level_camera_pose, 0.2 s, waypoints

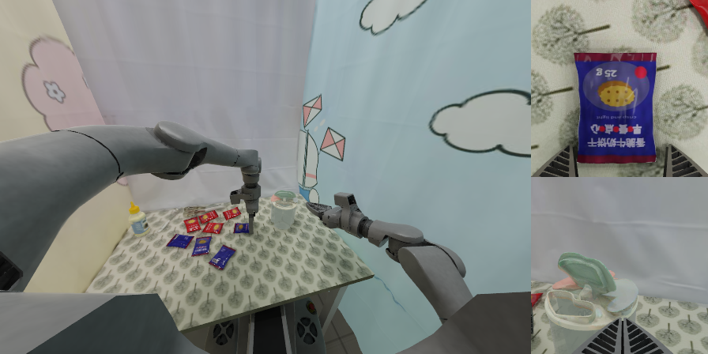R 205 411 544, -47 29 83, 87 0 49, 0. L -57 568 572, 0 100 0, -5 0 100, 75. Base. Camera 588, 1 45 89, 100 -2 0
R551603386453529583587500549000 L486642393500600500495500600075 B500500500

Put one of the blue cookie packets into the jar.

R551603386453530583587500549000 L485643392499600500495500600070
